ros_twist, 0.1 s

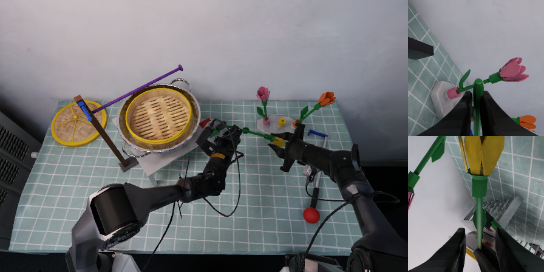R 345 -229 188, 64 51 -58, -76 27 -60, 25. L 388 -106 185, 90 -37 -25, 10 -38 92, 7. Camera -17 -15 849, 50 1 -87, 1 -100 0

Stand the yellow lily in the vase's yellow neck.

right_twist: {linear: {x: 0.056, y: 0.044, z: -0.057}, angular: {x: 0.06, y: -0.05, z: 0.03}}
right_gripper: {position: 0.026}
left_twist: {linear: {x: 0.000, y: 0.000, z: 0.000}, angular: {x: 0.00, y: 0.00, z: 0.00}}
left_gripper: {position: 0.000}
